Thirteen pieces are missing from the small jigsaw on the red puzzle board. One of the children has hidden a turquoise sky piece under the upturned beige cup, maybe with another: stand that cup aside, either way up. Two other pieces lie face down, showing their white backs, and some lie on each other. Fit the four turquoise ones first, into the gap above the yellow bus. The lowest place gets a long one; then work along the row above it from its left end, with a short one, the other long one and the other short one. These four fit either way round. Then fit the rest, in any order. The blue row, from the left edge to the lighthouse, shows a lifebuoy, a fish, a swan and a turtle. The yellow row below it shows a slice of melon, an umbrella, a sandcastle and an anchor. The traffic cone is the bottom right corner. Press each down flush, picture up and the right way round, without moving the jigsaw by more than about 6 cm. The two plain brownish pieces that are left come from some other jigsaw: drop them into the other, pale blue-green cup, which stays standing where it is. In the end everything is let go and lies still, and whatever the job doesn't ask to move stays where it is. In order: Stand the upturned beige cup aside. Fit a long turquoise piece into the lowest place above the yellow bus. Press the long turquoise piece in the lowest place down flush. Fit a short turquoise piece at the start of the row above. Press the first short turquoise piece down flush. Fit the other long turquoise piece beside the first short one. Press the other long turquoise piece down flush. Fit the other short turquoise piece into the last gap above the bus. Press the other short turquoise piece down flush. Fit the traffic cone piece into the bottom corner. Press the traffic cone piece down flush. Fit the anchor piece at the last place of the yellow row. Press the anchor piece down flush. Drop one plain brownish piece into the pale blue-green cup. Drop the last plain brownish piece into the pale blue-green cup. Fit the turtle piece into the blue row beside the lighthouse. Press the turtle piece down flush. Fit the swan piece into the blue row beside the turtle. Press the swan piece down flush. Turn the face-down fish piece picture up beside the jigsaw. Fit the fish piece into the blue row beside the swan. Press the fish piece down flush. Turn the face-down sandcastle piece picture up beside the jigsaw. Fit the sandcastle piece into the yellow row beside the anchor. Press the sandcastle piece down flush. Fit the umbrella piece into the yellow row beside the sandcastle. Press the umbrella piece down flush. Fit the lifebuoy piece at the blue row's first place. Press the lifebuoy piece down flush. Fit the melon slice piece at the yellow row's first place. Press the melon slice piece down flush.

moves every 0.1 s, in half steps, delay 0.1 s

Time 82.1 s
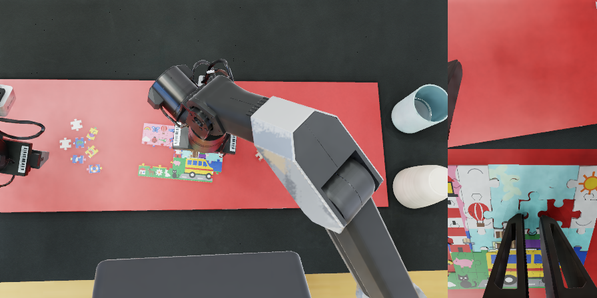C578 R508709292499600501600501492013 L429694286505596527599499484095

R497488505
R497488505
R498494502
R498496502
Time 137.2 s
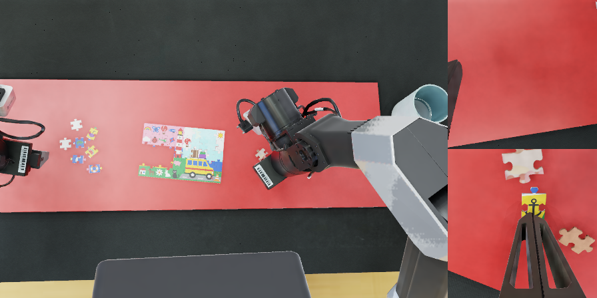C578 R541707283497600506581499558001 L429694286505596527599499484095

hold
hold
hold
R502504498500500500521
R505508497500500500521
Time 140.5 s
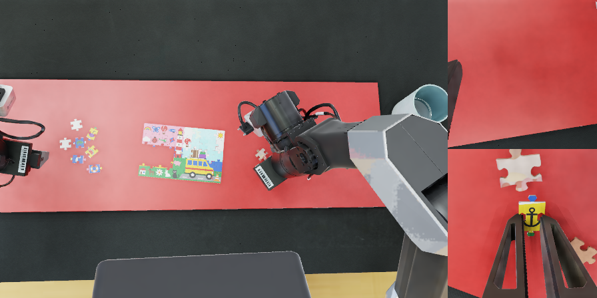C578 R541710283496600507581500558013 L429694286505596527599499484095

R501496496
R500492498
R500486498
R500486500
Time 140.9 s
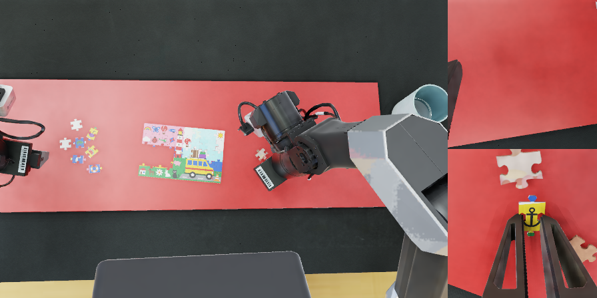C578 R542710283497600505581500558013 L429694286505596527599499484095

R498484502
R497486503
R497488505
R495488505
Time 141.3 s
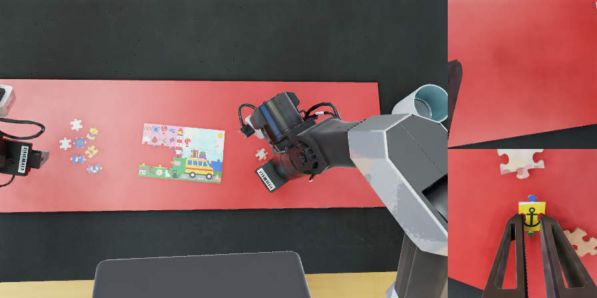C578 R542710282498600504581500558013 L429694286505596527599499484095

R495488505
R495488505
R496490507
R497494503
hold
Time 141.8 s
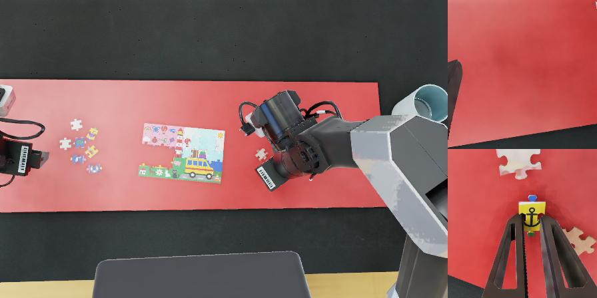C578 R542709283497600505581500558013 L429694286505596527599499484095

hold
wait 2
R488490499500506500500
R475482501500512500500
R429484505502526500500
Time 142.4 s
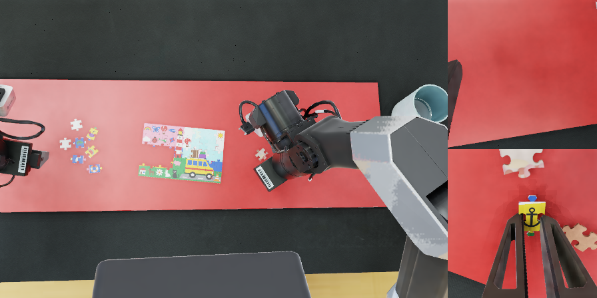C578 R541707282497600504584500555013 L429694286505596527599499484095

R392494506502542498500
R365504502500546500500
R361508499498550500500
R364506504500548500500
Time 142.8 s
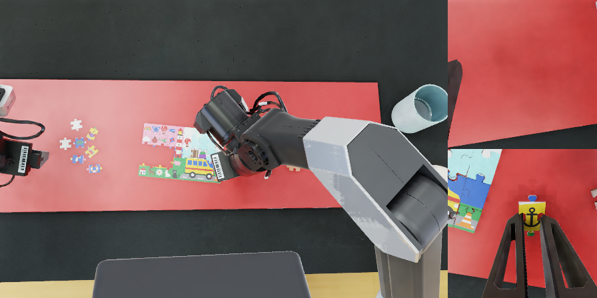C578 R520705283498600506597500523013 L429694286505596527599499484095

R367506502500546498500
R402510501500532498500
R430512501502516500500
R463516502500508498500
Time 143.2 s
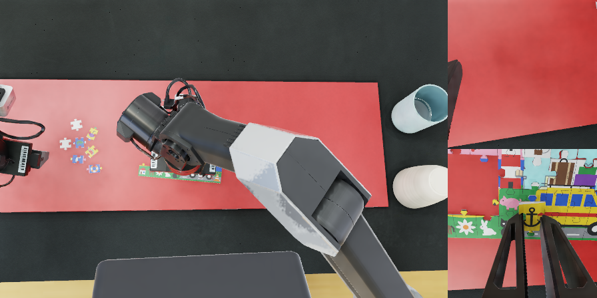C578 R498705283500600507600500494013 L429694286505596527599499484095

R475516503
R486518499
R492514498
R496508499
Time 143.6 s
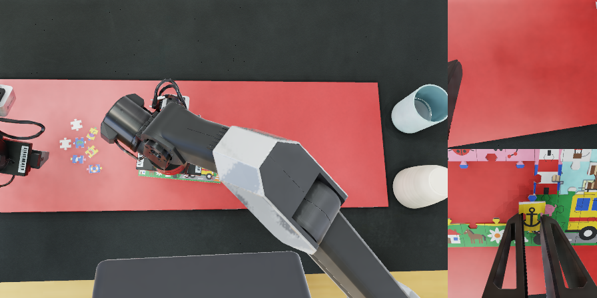C578 R493707284500600507600500492013 L429694286505596527599499484095

R500506500
R500506500
R502506500
R502506500
R502504500
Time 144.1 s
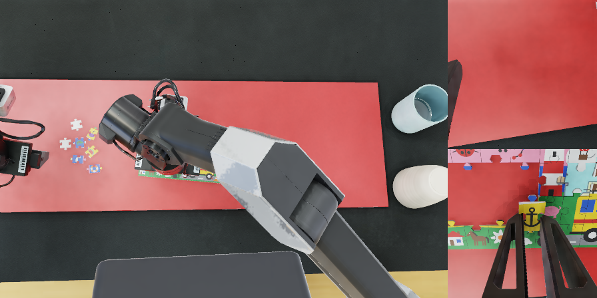C578 R493708284501600507600500491013 L429694286505596527599499484095

hold
hold
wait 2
R496504499
R491508496
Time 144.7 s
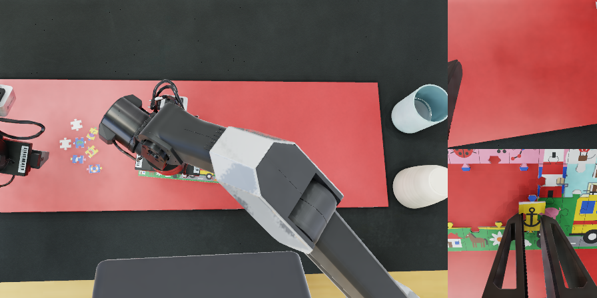C578 R493708284501600507600500492013 L429694286505596527599499484095

R493506496
R497502497
hold
hold
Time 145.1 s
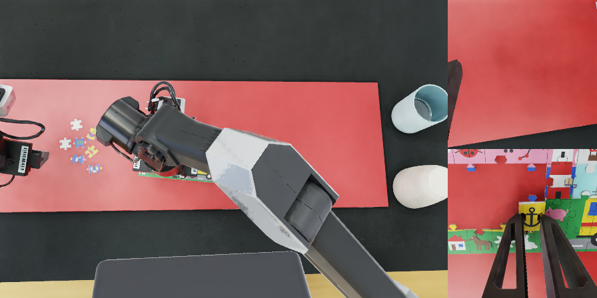C578 R492709283501600507600499492013 L429694286505596527599499484095

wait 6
R498500500500500500514
hold
hold
R500502498500500500492
